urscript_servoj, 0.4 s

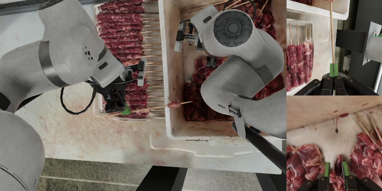R joints 3 56 20 -106 -29 160 -36, 553 16 33, 1 12 -99, 98 -19 -1, 28. L joints -13 29 16 -119 -12 101 94, 373 254 211, -70 -13 -70, -69 -12 71, 3. Camera 462 9 859, -7 28 -96, -3 -96 -28
servoj([0.0502, 0.9718, 0.3494, -1.8436, -0.5078, 2.7884, -0.6231]) # right
rq_move(177) # right
servoj([-0.2291, 0.5005, 0.2791, -2.0754, -0.2167, 1.7602, 1.6355]) # left
rq_move(248) # left

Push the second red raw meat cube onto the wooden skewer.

servoj([0.0576, 1.0217, 0.3444, -1.8056, -0.5145, 2.8142, -0.6427]) # right
rq_move(176) # right
rq_move(254) # left
